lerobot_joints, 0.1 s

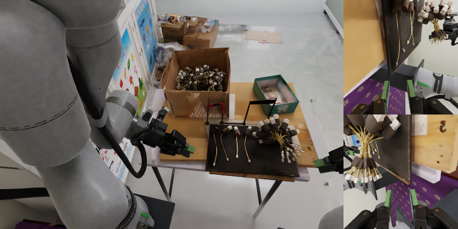R joints 10 19 -43 -149 49 103 -80, 266 -292 70, -14 82 -55, 3 -55 -83, 29. L joints -34 11 41 -167 -81 111 85, 241 119 71, -2 -88 -48, 5 -48 88, 29. Camera -102 2 710, 59 26 -76, 25 -96 -13
{"right_j1.pos": 10.2, "right_j2.pos": 19.2, "right_j3.pos": -43.0, "right_j4.pos": -149.3, "right_j5.pos": 49.4, "right_j6.pos": 102.8, "right_j7.pos": -79.8, "right_grip.pos": 34, "left_j1.pos": -33.6, "left_j2.pos": 10.7, "left_j3.pos": 40.9, "left_j4.pos": -167.0, "left_j5.pos": -80.7, "left_j6.pos": 110.8, "left_j7.pos": 84.6, "left_grip.pos": 33}

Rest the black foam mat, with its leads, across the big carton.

{"right_j1.pos": 6.2, "right_j2.pos": 25.4, "right_j3.pos": -40.0, "right_j4.pos": -146.8, "right_j5.pos": 54.1, "right_j6.pos": 98.3, "right_j7.pos": -85.9, "right_grip.pos": 34, "left_j1.pos": -33.0, "left_j2.pos": 16.7, "left_j3.pos": 38.6, "left_j4.pos": -167.0, "left_j5.pos": -86.8, "left_j6.pos": 106.0, "left_j7.pos": 91.5, "left_grip.pos": 34}
